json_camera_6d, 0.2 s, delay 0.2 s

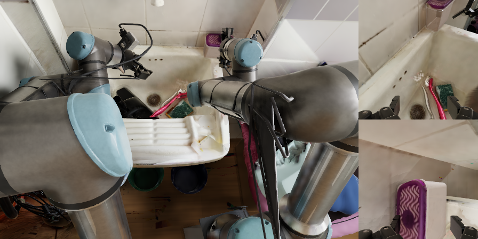R 163 -285 996, -11 -32 94, -4 95 32, 77. L -130 -201 944, 44 -1 90, 57 77 -27, 74. Camera 862, 10 -40 -91
{"right": {"position": [0.163, -0.285, 0.996], "rotation": [0.993, 0.000, 0.117, -0.037, 0.947, 0.318], "gripper": 0.077}, "left": {"position": [-0.130, -0.201, 0.944], "rotation": [0.691, -0.634, -0.347, 0.572, 0.773, -0.273], "gripper": 0.074}}

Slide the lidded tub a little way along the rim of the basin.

{"right": {"position": [0.162, -0.291, 1.014], "rotation": [0.993, -0.003, 0.115, -0.034, 0.947, 0.319], "gripper": 0.078}, "left": {"position": [-0.131, -0.201, 0.944], "rotation": [0.691, -0.634, -0.347, 0.573, 0.773, -0.272], "gripper": 0.074}}
